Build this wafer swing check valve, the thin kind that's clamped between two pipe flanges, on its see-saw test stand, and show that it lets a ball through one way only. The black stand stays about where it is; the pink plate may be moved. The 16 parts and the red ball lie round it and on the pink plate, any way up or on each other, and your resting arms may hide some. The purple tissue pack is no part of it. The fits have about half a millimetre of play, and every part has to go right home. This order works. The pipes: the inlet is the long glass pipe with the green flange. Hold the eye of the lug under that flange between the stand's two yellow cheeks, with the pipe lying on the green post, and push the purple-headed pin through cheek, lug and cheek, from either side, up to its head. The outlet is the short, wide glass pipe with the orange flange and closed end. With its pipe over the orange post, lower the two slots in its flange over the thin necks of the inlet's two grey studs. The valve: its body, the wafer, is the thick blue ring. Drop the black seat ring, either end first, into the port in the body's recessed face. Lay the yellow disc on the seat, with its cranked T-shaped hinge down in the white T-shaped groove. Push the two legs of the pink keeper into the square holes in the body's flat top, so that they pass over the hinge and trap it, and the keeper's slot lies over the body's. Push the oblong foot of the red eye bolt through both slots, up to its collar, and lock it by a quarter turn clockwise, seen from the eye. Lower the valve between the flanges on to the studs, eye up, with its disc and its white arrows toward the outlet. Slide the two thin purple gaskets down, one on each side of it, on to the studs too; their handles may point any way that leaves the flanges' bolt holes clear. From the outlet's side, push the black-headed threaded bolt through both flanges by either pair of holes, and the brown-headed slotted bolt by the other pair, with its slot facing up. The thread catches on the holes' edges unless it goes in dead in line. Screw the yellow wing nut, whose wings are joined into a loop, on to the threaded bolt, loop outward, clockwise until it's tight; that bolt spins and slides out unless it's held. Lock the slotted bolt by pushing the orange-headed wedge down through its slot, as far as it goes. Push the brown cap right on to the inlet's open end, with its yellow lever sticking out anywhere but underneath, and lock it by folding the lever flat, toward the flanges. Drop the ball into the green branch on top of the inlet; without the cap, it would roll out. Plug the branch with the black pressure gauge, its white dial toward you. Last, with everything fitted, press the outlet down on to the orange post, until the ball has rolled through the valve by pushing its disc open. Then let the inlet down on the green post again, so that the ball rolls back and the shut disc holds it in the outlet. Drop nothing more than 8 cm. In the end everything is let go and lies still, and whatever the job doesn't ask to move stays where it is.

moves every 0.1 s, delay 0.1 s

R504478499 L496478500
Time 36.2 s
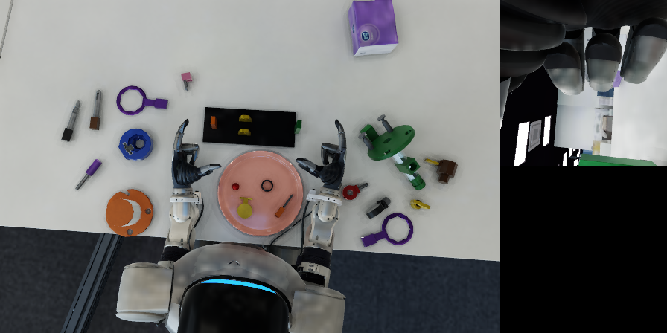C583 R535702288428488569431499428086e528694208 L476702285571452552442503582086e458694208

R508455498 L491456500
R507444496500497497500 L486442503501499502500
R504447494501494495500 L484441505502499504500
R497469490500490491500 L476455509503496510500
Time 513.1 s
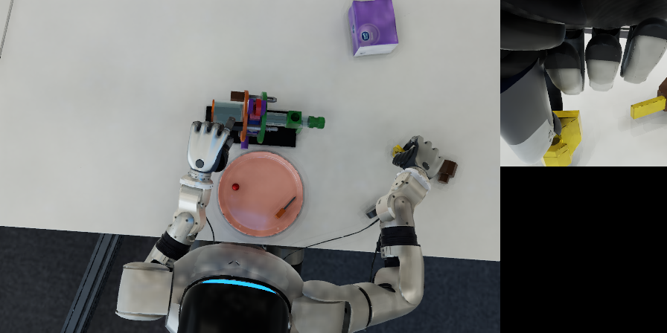C583 R584712286483597519428501431006e564672219 L490693292566551555502426567018e452695217

hold
hold
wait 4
R500503500
R500506500501500499497
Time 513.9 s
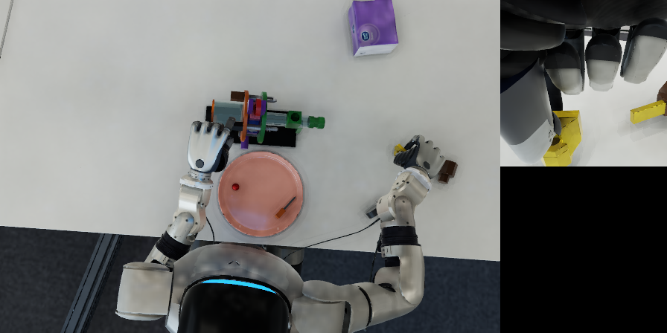C583 R585712286484597520428502431006e564672219 L490693292566551555502426567018e452695217

R500508500
R497510501
R498508500
R497506500
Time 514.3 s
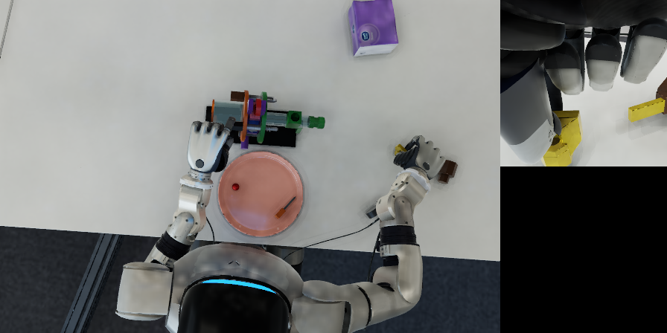C583 R585713286485597521427504431006e563673219 L490693292566551555502426567018e452695217

R497503500
R497502501
R497502501
R497502501
R497502500
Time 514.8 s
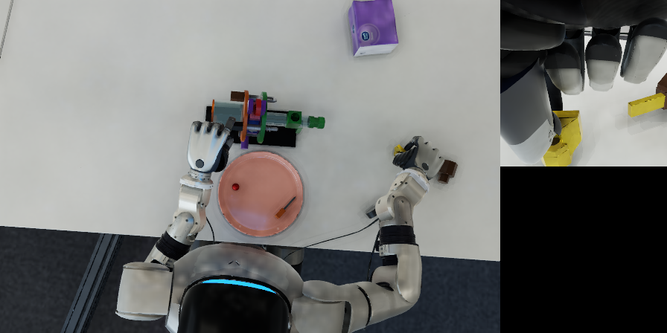C583 R585714286485597521427504431006e563673219 L490693292566551555502426567018e452695217

R498501500
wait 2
R499500500501500500518
R500500500501500500518
R500500500500500500512
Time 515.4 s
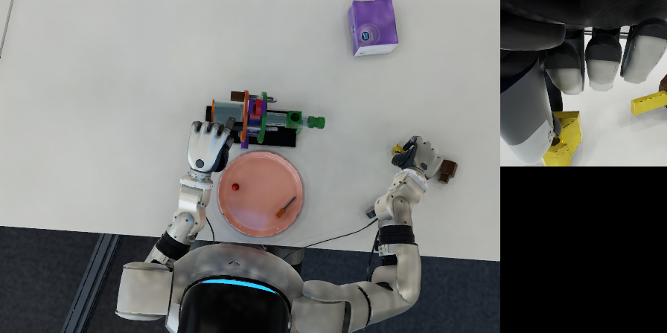C583 R585714286485597521428504431015e563673219 L490693292566551555502426567018e452695217

hold
hold
hold
hold
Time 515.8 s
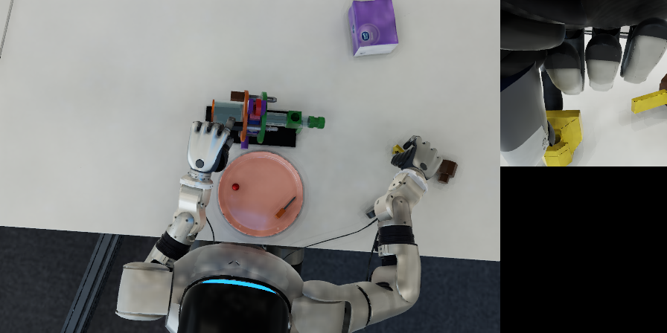C583 R585714286485597521428504431017e563673219 L490693292566551555502426567018e452695217

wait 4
R502488497500499499500
R503476495500498498500
R501475496501494492500
R497482498501491488500
R496490499500488483500
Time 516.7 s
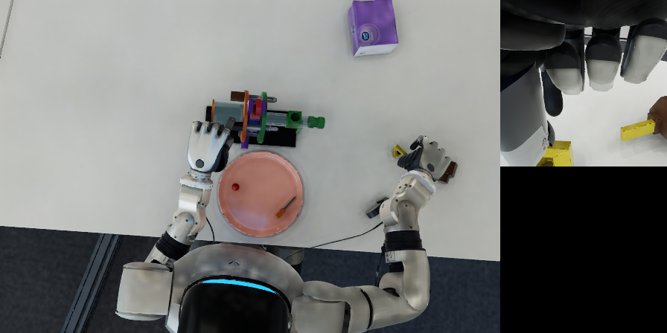C583 R586708285490597520431508428017e565670217 L490693292566551555502425567018e452695217

R497492499499487481500
R497495498499487481500
R497496498499486481500
R497497499500486480507
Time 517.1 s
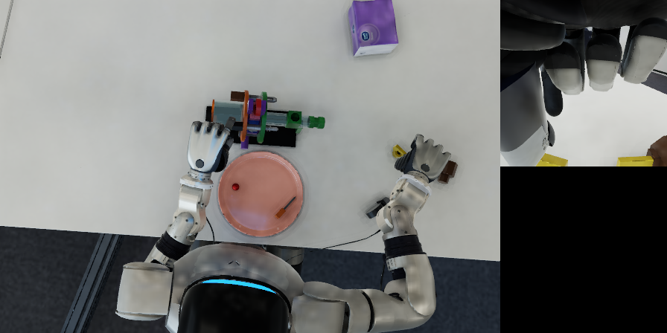C583 R585705285507598519445520419017e567667215 L490693292566551555502425567018e452695217

R497497499500486480507
R497499498499486480505
R497499498499487481500
R497500498499487481508
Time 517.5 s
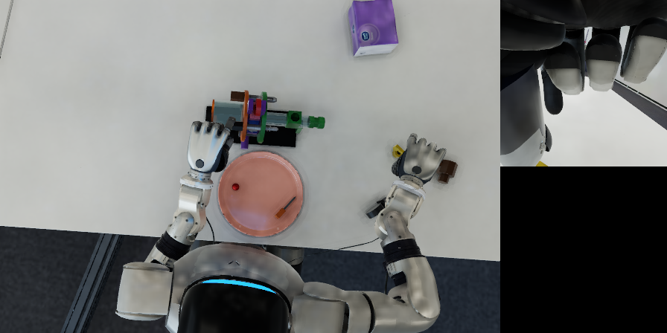C583 R584704284526594522464531412022e567666213 L490693292566551555502425567018e452695217

R497500498499487481508
R498501497499487480511
R498502497499487480508
R499503496498487480505
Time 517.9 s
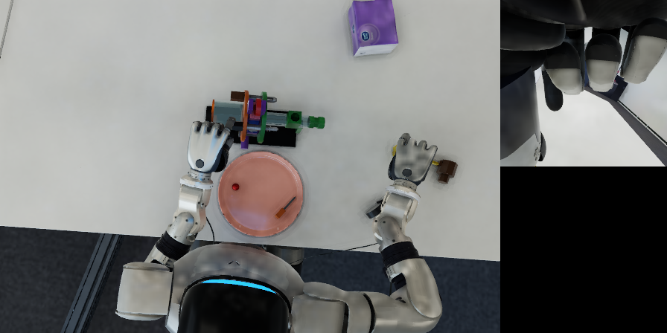C583 R582704284542586527486536408032e568665213 L490693292566551555502425567018e452695217

R500503496498487480500
R500503496499487480508
R500504496499487480508
R499505496499487480511
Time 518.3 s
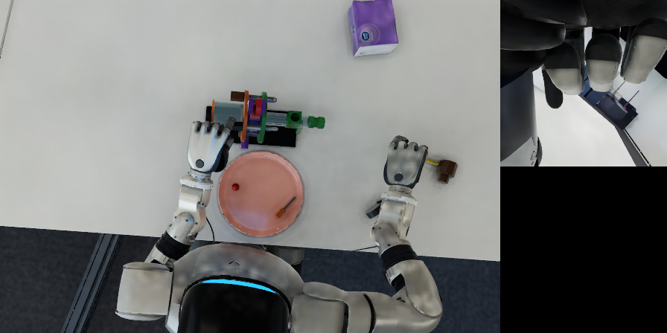C583 R581705283556575534509536407037e568665212 L490693292566551555502425567018e452695217

R499506496498488480508
R498506497499488481505
R498507497499487481500
R498508497499487481500
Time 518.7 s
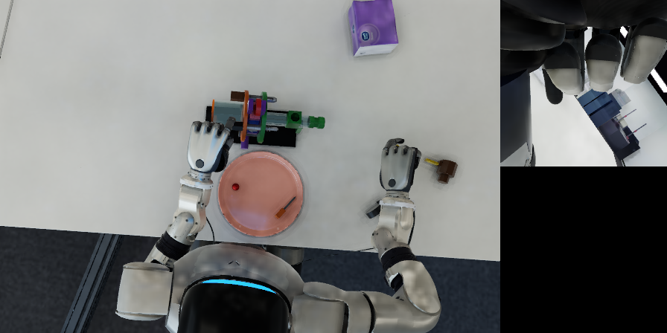C583 R581707282566561543530530410045e567666213 L490693292566551555502425567018e452695217

R498509497498487481500
R498510497498487481500
R499510496498487481500
R499511496499488481500
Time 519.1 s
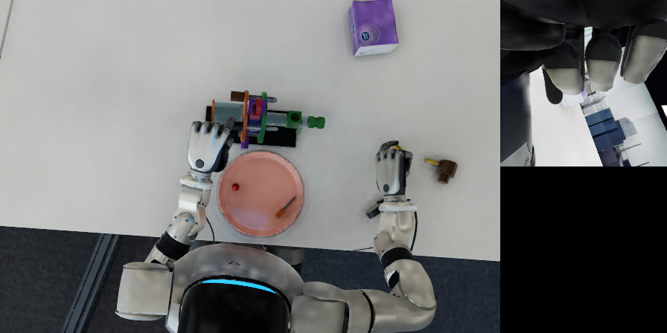C583 R579710282571544555552519417045e566668214 L490693292566551555502425567018e452695217

R499511496499488482500
R499509496499492487500
R500508496498493489500
R500509496498494490500
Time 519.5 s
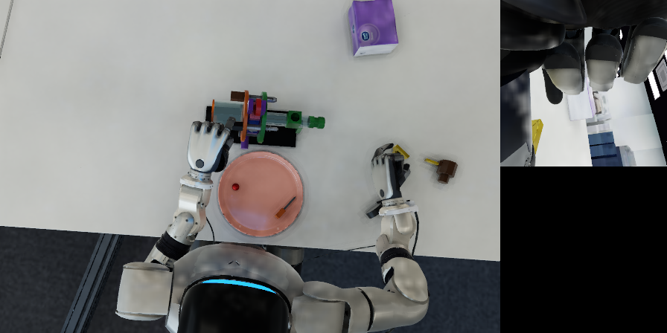C583 R579712281571533563563510423045e565671215 L490693292566551555502425567018e452695217

R500511497498493489500
R500510496499495491500
R501507497499497495500
R501504497
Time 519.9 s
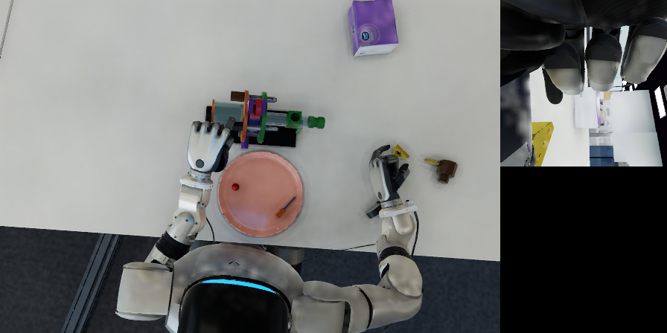C583 R579714281569526567569502428045e563673216 L490693292566551555502425567018e452695217

R501503497
R500503497
R500503497
R500503498
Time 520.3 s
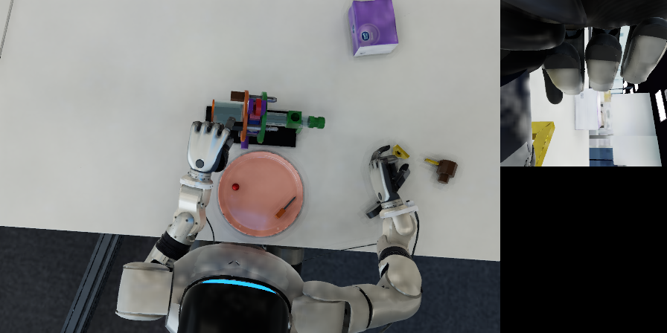C583 R579715281569525568570501429045e563674216 L490693292566551555502425567018e452695217

R501502498
R501501499
R500501499
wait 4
R504502503
R507503505
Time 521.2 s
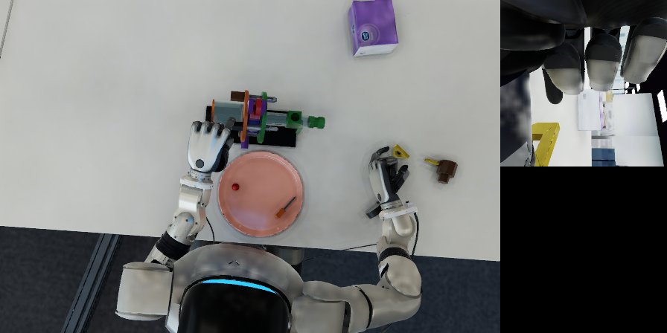C583 R579715281568526568571501429045e563674216 L490693292566551555502425567018e452695217

R510503506499501499500
R510501505
R509501505
R508501506
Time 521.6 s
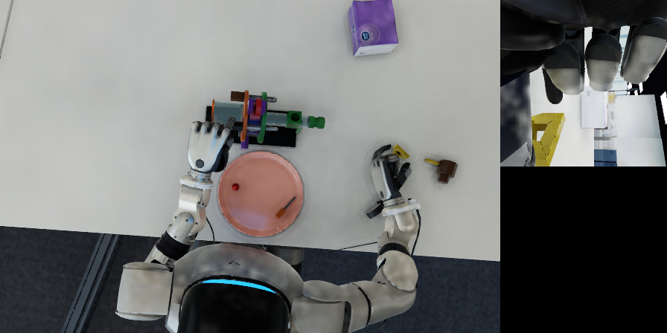C583 R580717282568525568571499430045e561676219 L490693292566551555502425567018e452695217

R509500506
R508500505
R506500503
R504499502
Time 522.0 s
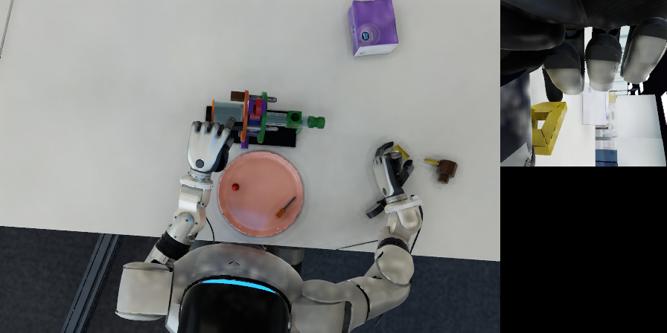C583 R582717284568525568571499430045e560677221 L490693292566551555502425567018e452695217

R503498501501501501460
R502498502501501501460
R502498502501501501467
R501498502501501501467
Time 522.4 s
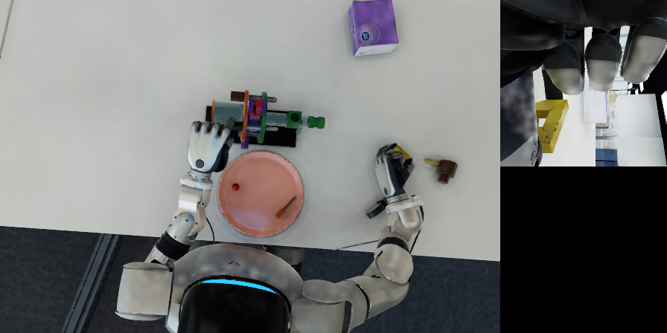C583 R583717284569526568571499429036e560677221 L490693292566551555502425567018e452695217

R501498501501501501467
hold
hold
hold
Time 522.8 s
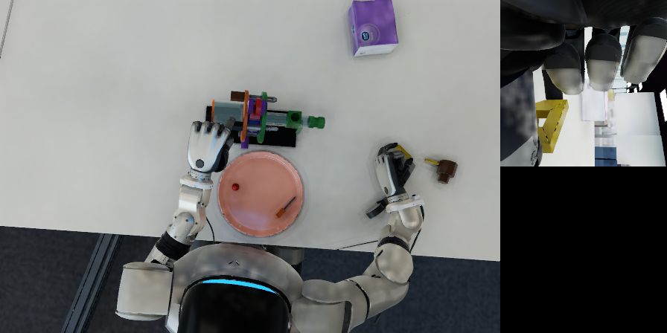C583 R583717284569526568570499429036e560677221 L490693292566551555502425567018e452695217

hold
R499485500
R498471499
R482475495501497508490
R463490492502495517490
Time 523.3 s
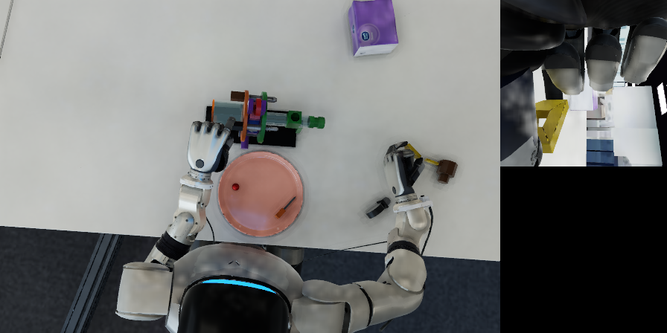C583 R585710283571525566568500427036e564672218 L490693292566551555502425567018e452695217

R458499492503497522490
R463497494504499522490
R464497497504499522490
R466497496504499522490
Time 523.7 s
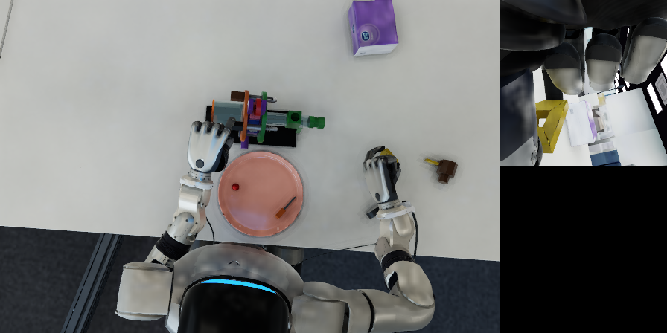C583 R572710280560540569568518429036e566668213 L490693292566551555502425567018e452695217

R466496497504499522490
R466495498504499522490
R464495500504499523490
R465495500504499523490
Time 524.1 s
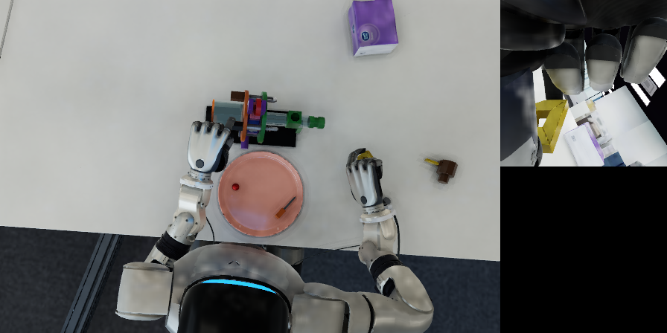C583 R560709279548552570561537430036e566669211 L490693292566551555502425567018e452695217

R465494501504498523490
R466493501504498522490
R466492502504498522490
R466492503504497522490
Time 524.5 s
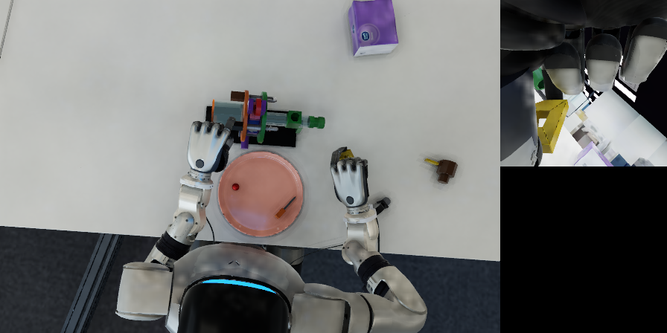C583 R549707280533560573549555433036e564672210 L490693292566551555502425567018e452695217

R467490504504497523490
R468490504504497523490
R469488505505498523490
R470488506505498522490
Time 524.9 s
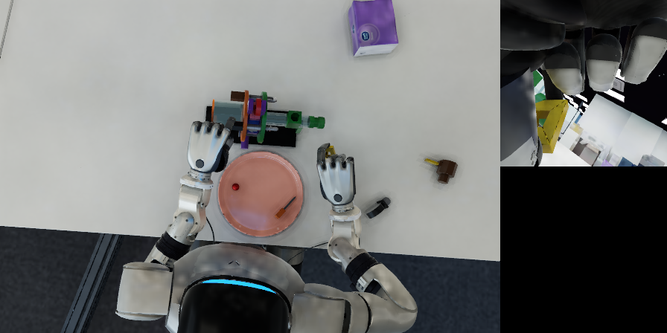C583 R539704281515563576534569436036e561676210 L490693292566551555502425567018e452695217

R472487507505497522490
R474485509506497522490
R475484510507497523490e486515502
R477484510507497522490e485515502
